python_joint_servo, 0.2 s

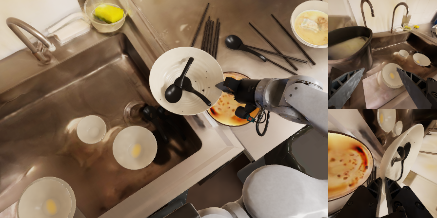R joints -27 36 3 -136 -28 -18 12, 309 -324 271, 68 31 -67, 43 57 70, 2. L joints -1 55 4 -128 -62 25 -44, 249 405 327, 75 -29 -60, -37 -93 -1, 78. Camera 87 -9 1111, 28 -16 -95, -51 -86 0
right.servo_j([-0.466, 0.628, 0.049, -2.366, -0.492, -0.307, 0.202])
right.gripper.move(0.002)
left.servo_j([-0.019, 0.968, 0.078, -2.235, -1.083, 0.444, -0.774])
left.gripper.move(0.078)

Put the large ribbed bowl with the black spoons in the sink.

right.servo_j([-0.466, 0.522, 0.056, -2.405, -0.463, -0.167, 0.285])
right.gripper.move(0.000)
